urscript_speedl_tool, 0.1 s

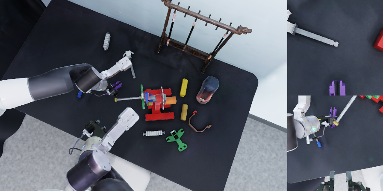R -148 721 69, -9 88 47, 64 42 -65, 21. L -148 978 277, 21 96 16, 59 0 -81, 28. Camera 1029, 0 97 24, 100 0 0

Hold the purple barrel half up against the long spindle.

speedl(in_tool([0.000, 0.000, 0.000, 0.00, 0.00, 0.00]), a=5) # right
rq_move(178) # right
speedl(in_tool([-0.018, 0.009, 0.023, -0.07, -0.02, 0.17]), a=5) # left
rq_move(255) # left
